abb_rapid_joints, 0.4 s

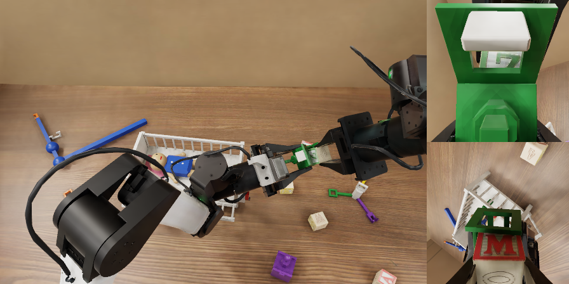R joints 0 86 82 -62 -29 71, 341 -173 233, 35 48 -81, -81 -28 -52, 29. L joints -37 125 56 81 36 18, 359 -142 190, 28 -94 18, -85 -33 -41, 39. Camera 7 -5 703, 60 6 -80, 5 -100 -4
T_ROB_R: MoveAbsJ [-0.3,86.1,81.6,-62.3,-28.7,70.9], vmax, fine, tool0;
T_ROB_R: g_MoveTo 29.1;
T_ROB_L: MoveAbsJ [-37.0,124.7,55.8,80.9,36.2,17.8], vmax, fine, tool0;
T_ROB_L: g_MoveTo 38.9;

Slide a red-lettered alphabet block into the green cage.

T_ROB_R: MoveAbsJ [-1.4,85.0,78.5,-57.0,-32.2,71.5], vmax, fine, tool0;
T_ROB_R: g_MoveTo 18.0;
T_ROB_L: MoveAbsJ [-36.9,124.6,55.5,81.4,35.6,17.1], vmax, fine, tool0;
T_ROB_L: g_MoveTo 27.2;
